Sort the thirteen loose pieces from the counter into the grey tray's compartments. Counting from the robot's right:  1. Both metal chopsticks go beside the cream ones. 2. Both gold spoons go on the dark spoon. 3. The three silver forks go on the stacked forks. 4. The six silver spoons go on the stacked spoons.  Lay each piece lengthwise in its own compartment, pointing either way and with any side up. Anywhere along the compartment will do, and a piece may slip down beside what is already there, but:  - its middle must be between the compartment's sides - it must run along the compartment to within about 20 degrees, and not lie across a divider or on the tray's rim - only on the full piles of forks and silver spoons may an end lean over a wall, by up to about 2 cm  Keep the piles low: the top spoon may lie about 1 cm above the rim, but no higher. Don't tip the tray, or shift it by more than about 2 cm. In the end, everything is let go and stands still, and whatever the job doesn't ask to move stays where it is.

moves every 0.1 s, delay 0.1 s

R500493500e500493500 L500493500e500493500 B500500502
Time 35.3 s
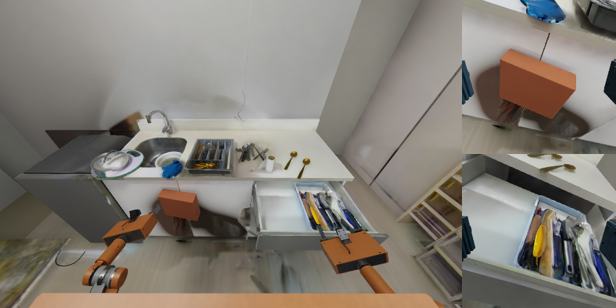C537 R603657336502535594594466510088e620639191 L406658357501536593596473509088e412652212 E500537

R499487500e500486500 L501485500e502486500
R499483500e500482500 L501482500e502482500
R499483499e501482500 L500482500e501482500
R499483499e501482500 L500482500e501483500
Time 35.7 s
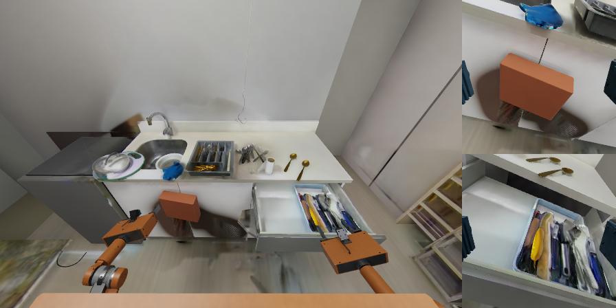C538 R603661332502535594594467510088e620644186 L406662351501537593596473509088e411657207 E500537

R499483500e500482500 L501482500e501482500
R499483500e500482500 L501482500e501482500
R499483500e500482500 L501482500e501482500
R499483500e500483500 L500482500e501483500
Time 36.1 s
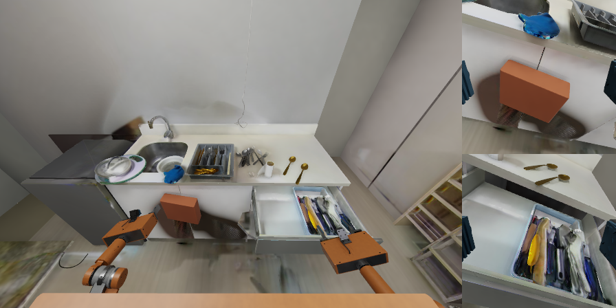C537 R597656334503535594594467510088e613639188 L400657354502537593596474509088e405652210 E500537

R499482500e500483500 L500482500e501483500
R499483499e500482500 L501483500e501482500
R499483500e501482500 L501482500e501482500
R499484500e501483500 L500483500e501483500
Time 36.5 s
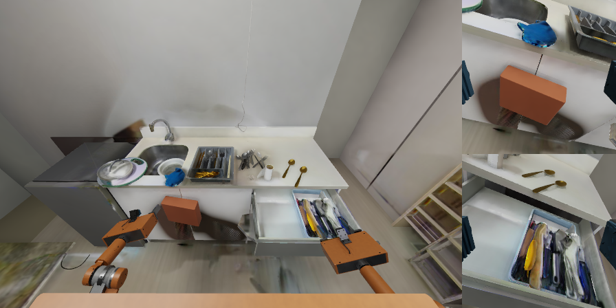C537 R601657337502535594594467510088e618640191 L404657357501536593596474509088e409653212 E500537

R499490500e500490500 L501490500e501490500
R499497499e500497500 L501497500e501497500
Re500499499 Le501500500
Re500500500 Le501500500
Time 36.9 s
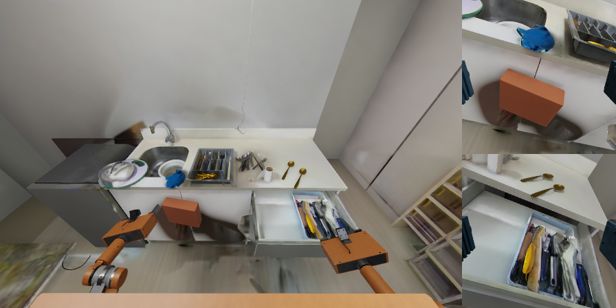C537 R601657336503535594594467510088e617640190 L404657357502536593596473509088e409653212 E500537

Re500500500 Le501500500
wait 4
B505502504
B509503508
B514504511
B517505513
B518506514
B518506514
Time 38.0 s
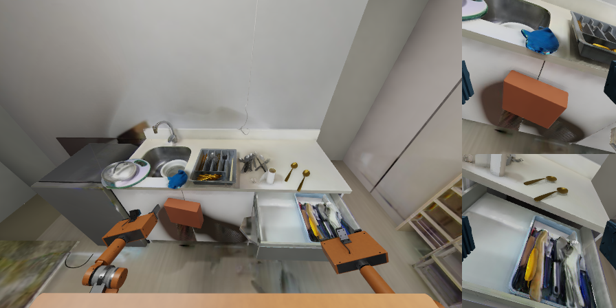C537 R604657332502535594594466510088e621640187 L407658352501536593596473509088e413653208 E500537

B518506514
B518506514
B518506514
B518506515
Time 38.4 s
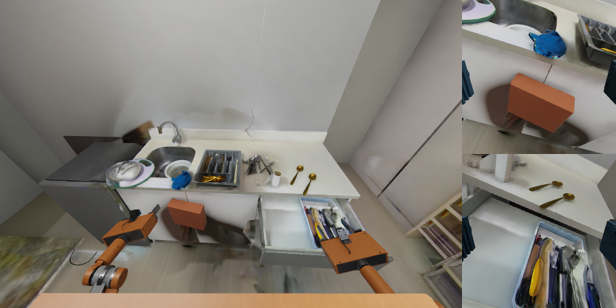C537 R600656339502535594594466510088e617639193 L403656358501536593596473509088e409652214 E500537

B518506515
B518506515
B517506514
B517506514
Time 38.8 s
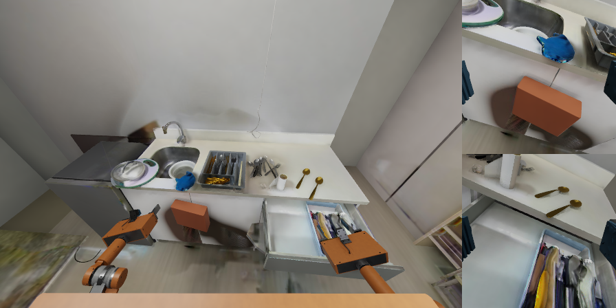C537 R601657339501535594594466511088e619640193 L404658357500536593596473510088e411653212 E500537

B517506514
B518506514
B518506515
B518505515
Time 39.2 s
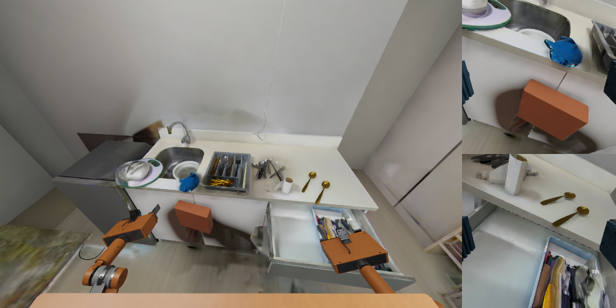C537 R601659337502535594594466510088e618642191 L404659356501536593596473509088e410655212 E500537

B518505515
B518505515
B518506514
B518506514
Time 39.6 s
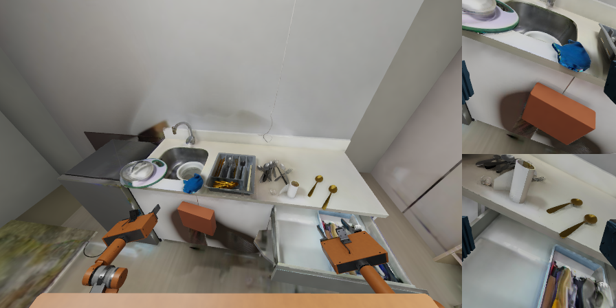C537 R603656335503535594594466510088e619639189 L405656355502536593596473509088e410652211 E500537

B518506514
B518506514
B518506515
B518506515
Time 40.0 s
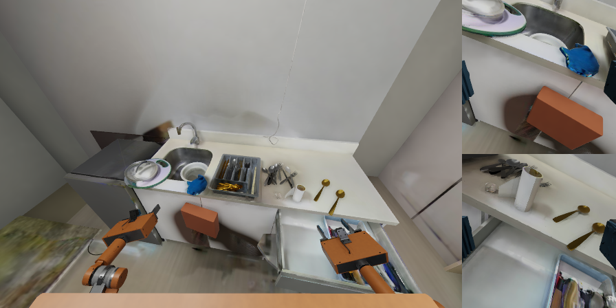C538 R598660334502535594594466510088e615643188 L401660353501536593596473509088e407656209 E500537

B518506515
B518506514
B518506514
B518506514
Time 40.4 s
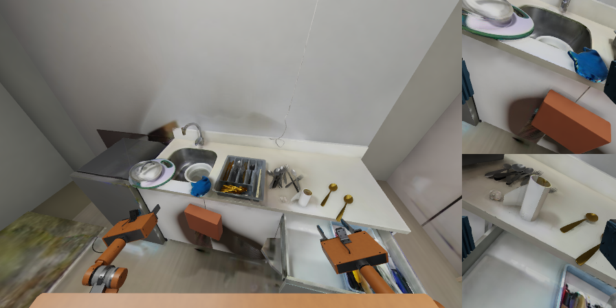C538 R601659331502535594594466511088e618642186 L403659350501536593596473510088e410655205 E500537

B517505515
B517505515
B517505515
B518506515
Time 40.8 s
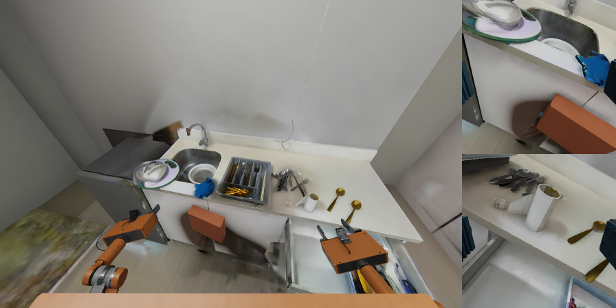C537 R597663337502535594594466511088e615646191 L400664356501536593596473510088e406659211 E500537

B518506514
B518506514
B518506514
B518506515
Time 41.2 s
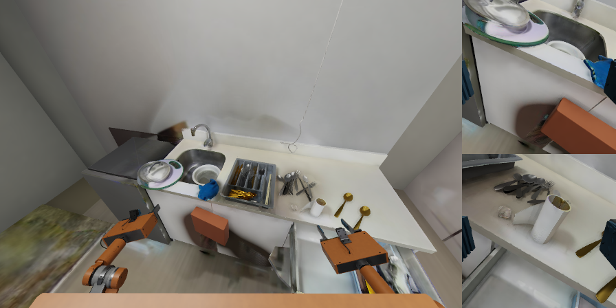C537 R597660337502535594594466510088e614643191 L400661357501536593596473509088e405656213 E500537

B518506515
B518505515
B518505514
B518505514
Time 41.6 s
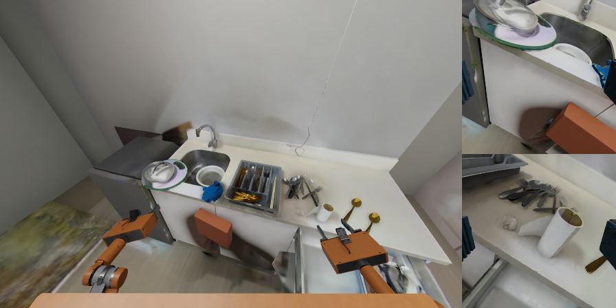C537 R601658335503535594594466509088e616641189 L403659357502536593596473508088e408654212 E500537

B518506514
B518506515
B518506515
B518506515
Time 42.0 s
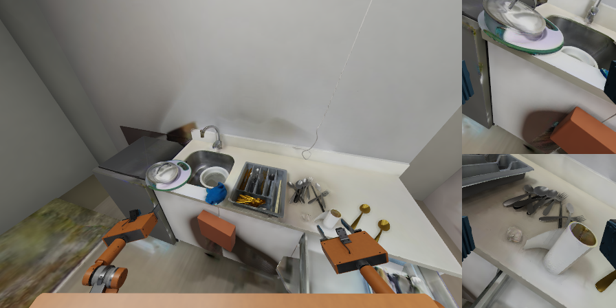C537 R605658339502535594594466511088e622641193 L407659358501536593596473510088e414654213 E500537

B518505514
B518505514
B518505514
B518506515
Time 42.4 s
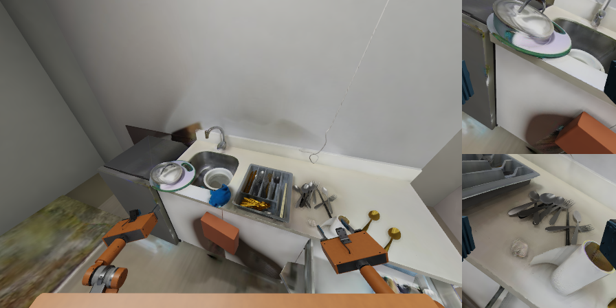C538 R600659334502535594594466510088e616642189 L402659354501536593596473509088e408655209 E500537

B518506515
B518506515
B518506515
B518505514
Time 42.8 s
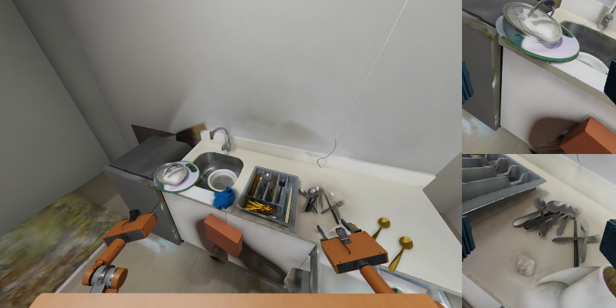C537 R603660332501535594594466511088e621643187 L406661350500536593596473510088e413656206 E500537

B518505514
B518505514
B518506514
B518506515
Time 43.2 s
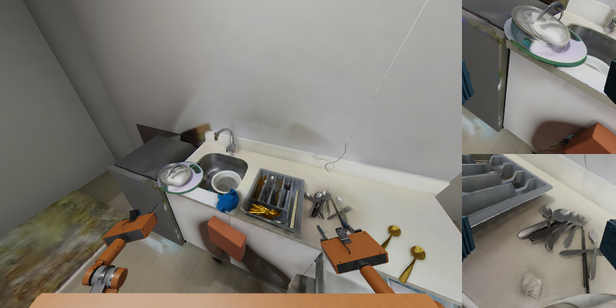C537 R603660336502535594594466510088e620643190 L406661355501536593596473509088e412656211 E500537

B518506515
B518506515
B518505514
B518505514
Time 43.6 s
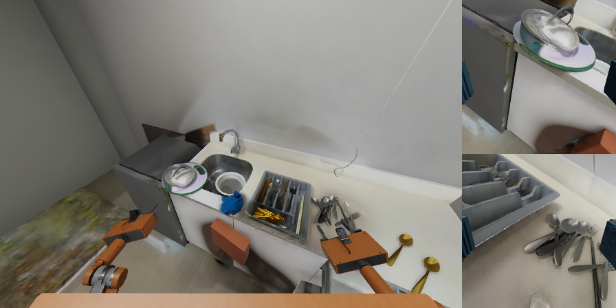C537 R600658338502535594594466511088e618641192 L403659356501536593596473510088e409654212 E500537

B518505514
B518506515
B518506515
B518506515
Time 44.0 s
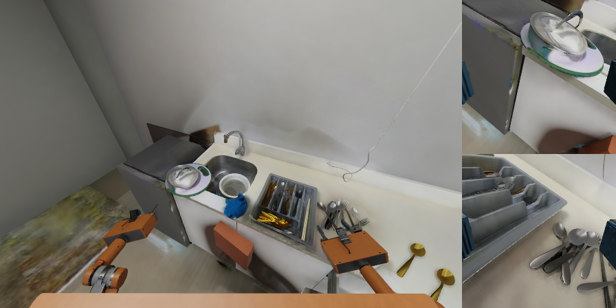C537 R603652337502535594594466511088e621635191 L406653355500536593596473510088e412648211 E500537

B518505515
B518505514
B518505514
B513504510
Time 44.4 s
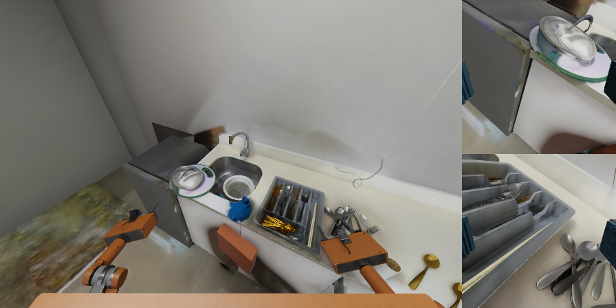C537 R597657340502535594594466511088e615640194 L400658358501536593596473510088e406653214 E500537

B508503507
hold
hold
hold
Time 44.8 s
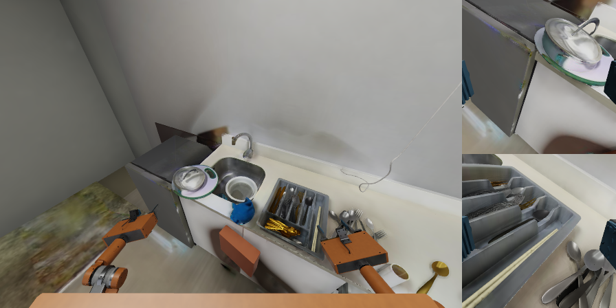C537 R602658335504535594594466509088e617641189 L405659357502536593596473508088e408654213 E500537

hold
hold
E275553
E275553
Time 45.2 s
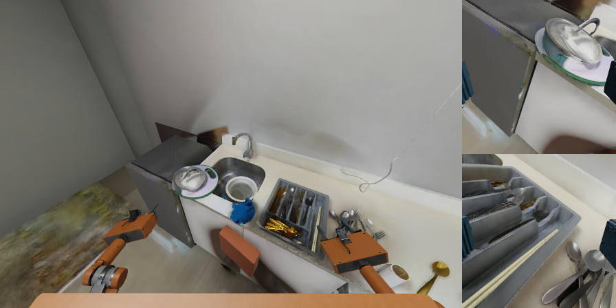C537 R602658335504535594594466509088e617641189 L405659357503536593596473508088e408654213 E495539

E320519
E391501
E462501
E494501
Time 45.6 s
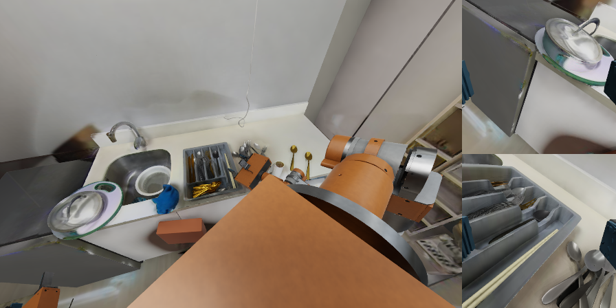C547 R501657379436535569560466572088e614640286 L346658256436536568563473573088e450653156 E456548

hold
R494495503496504499500
R488489505492507499500
R476477509485513498500
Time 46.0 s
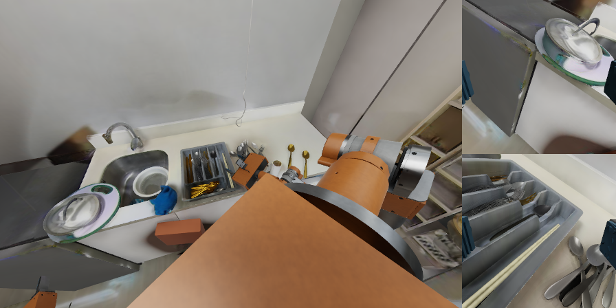C548 R497657379438540568561469573088e604643288 L345658253435536566561473575088e452653155 E455548

R466470513479519497500
R459462514477521499500
R456459514477521499500
R455458513477521499500
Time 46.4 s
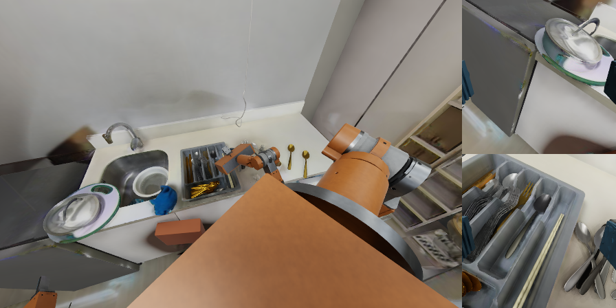C548 R485647384462565565579486560088e554653297 L345658253435536566561473575088e452653155 E455548

R456459514478521499500
R459462513480519498500
R463465512480517498500
R473478509486512499500
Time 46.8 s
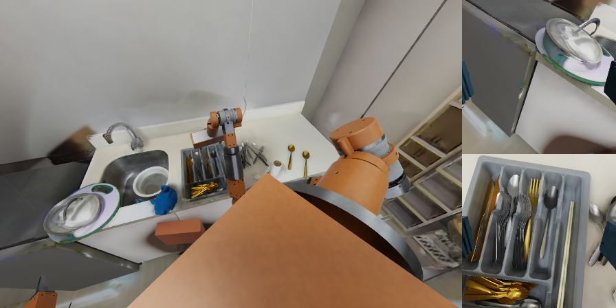C548 R469633388484587548594498535088e506636316 L345658253435536566561473575088e452653155 E455548

R483490507493507499500
R493502502496503499500
R498508500
R500508500
